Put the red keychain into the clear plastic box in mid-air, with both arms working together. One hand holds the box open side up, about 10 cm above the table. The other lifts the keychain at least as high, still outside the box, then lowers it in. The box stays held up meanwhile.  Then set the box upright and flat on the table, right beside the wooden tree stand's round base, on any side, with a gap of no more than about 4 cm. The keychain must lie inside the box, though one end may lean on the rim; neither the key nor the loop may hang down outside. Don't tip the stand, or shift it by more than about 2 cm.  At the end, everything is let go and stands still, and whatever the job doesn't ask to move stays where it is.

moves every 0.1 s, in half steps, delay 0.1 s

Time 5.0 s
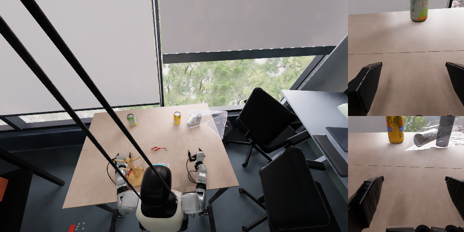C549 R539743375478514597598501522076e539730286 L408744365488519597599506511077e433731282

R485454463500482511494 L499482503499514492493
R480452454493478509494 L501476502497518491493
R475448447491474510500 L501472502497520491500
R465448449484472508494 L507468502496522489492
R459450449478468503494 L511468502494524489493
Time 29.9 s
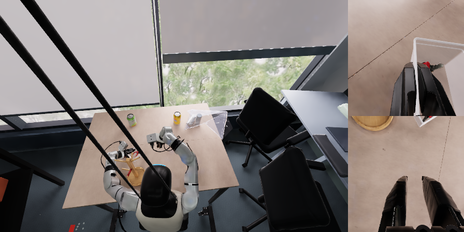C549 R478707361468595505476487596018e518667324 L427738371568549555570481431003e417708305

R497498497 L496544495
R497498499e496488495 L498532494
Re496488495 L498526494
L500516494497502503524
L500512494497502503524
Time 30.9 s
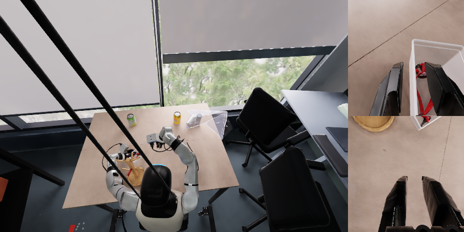C549 R478707361468595504476487596018e518665323 L426744371567549556571482431026e419710307

L489450487
L493454492
L495462491
L489468487
L488468485
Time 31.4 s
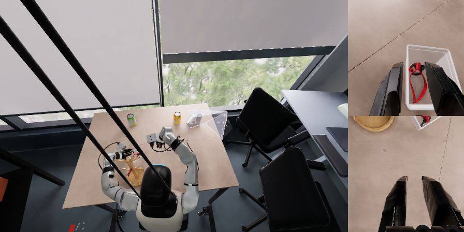C549 R478707361468595504476487596018e518665323 L424736368566551555571483431026e414707302

L492472488
L493478492
Re496490495 L493482492
Re496490495 L492484490
L490484491
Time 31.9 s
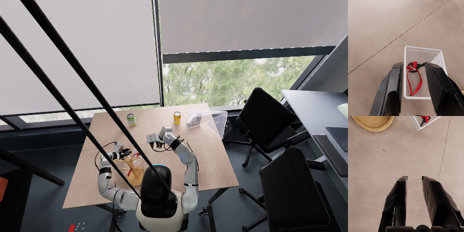C549 R478706361468595505476487596018e518665323 L422732366566551555570482431026e412705300

L491484493
L491486493
L496492495
L497494497
hold
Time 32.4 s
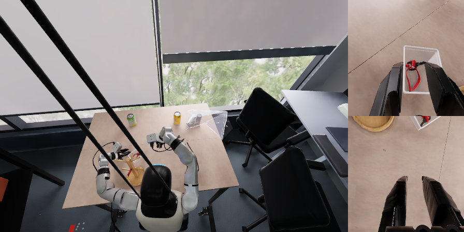C549 R478707361468595504476487596018e517664322 L420729365566551555570482431026e411703299

hold
hold
hold
hold
hold
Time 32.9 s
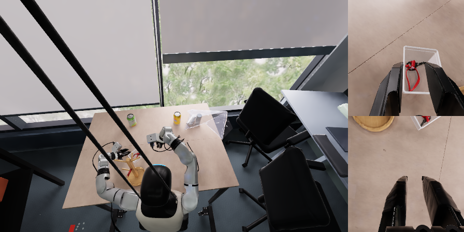C549 R478707361468595504476487596018e517664322 L420729365567550555570482431026e411703298

hold
hold
hold
hold
hold
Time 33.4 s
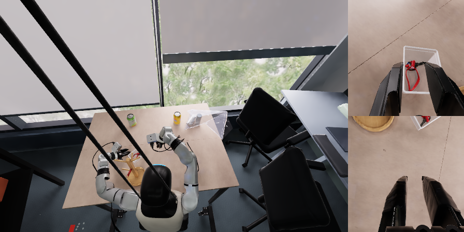C549 R478707361468595504476487596018e517664322 L420729365567550555570482431026e411703298

hold
hold
hold
hold
hold
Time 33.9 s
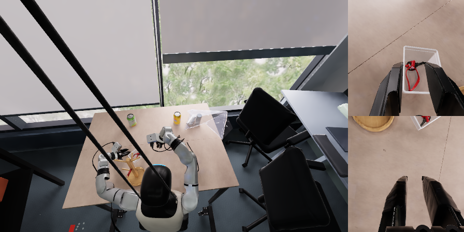C549 R478707361468595504476487596018e517664322 L420729365567550555570482431026e411703298

hold
hold
hold
hold
hold
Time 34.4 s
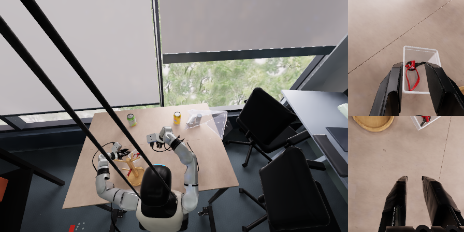C549 R478707361468595504476487596018e517664322 L420729365567550555570482431026e411703298

done
